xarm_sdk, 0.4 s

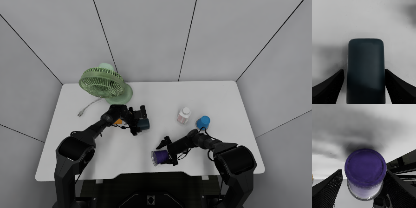R 231 -60 39, -22 69 -69, -96 -28 3, 71. L 402 66 34, 5 -32 -95, -98 -20 2, 72. Camera 79 -19 885, 47 -2 -88, -1 -100 2
right.set_servo_cartesian([230.6, -59.9, 38.5, 177.7, 46.3, -75.7])
right.set_gripper_position(605)
left.set_servo_cartesian([401.9, 66.5, 33.7, 179.0, -19.0, -78.1])
left.set_gripper_position(607)

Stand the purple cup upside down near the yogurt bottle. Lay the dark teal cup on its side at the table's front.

right.set_servo_cartesian([227.2, -58.8, 29.3, 178.1, 45.4, -74.8])
right.set_gripper_position(552)
left.set_servo_cartesian([400.0, 61.0, 27.8, 179.2, -19.4, -78.1])
left.set_gripper_position(545)
